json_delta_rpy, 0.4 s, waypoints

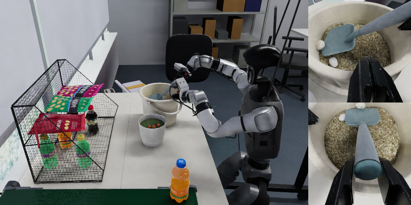R 351 -273 198, 63 41 -66, 66 -73 17, 24. L 349 -173 185, 60 -71 -38, -76 -65 1, 0. Camera 307 948 746, 11 -88 -47, -99 -12 0

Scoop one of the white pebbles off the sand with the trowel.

{"right": {"position": {"x": -0.7, "y": 1.8, "z": -10.6}, "rotation": {"roll": 4.3, "pitch": -2.3, "yaw": -1.1}, "grip": 0.00}, "left": {"position": {"x": -1.6, "y": 3.0, "z": -13.9}, "rotation": {"roll": 1.7, "pitch": 1.3, "yaw": 0.0}}}
